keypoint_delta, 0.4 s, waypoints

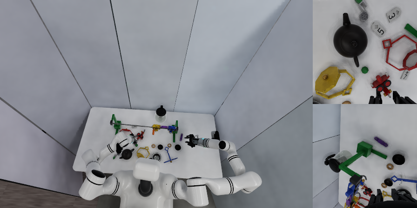R 251 1165 444, -51 77 39, 16 53 -83, 23. L -136 1281 492, 13 91 38, -41 -30 86, 24. Camera 1409, 2 84 54, 100 -3 0

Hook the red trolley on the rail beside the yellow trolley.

R500500500501503496499498504 L503538545488522456518500475
